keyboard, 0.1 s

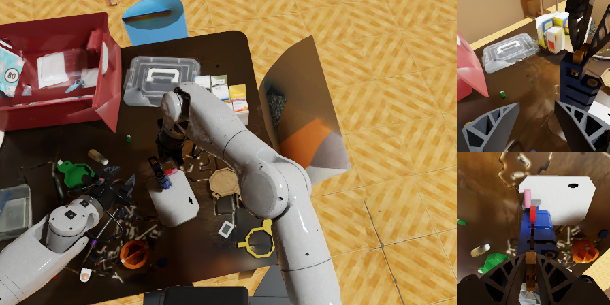R -210 984 387, -37 91 -18, 44 0 -90, 10. L -312 993 344, 28 60 75, 88 15 -45, 51. Camera 1194, -1 92 38, 100 1 0

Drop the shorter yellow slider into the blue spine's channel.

R> f1 x4
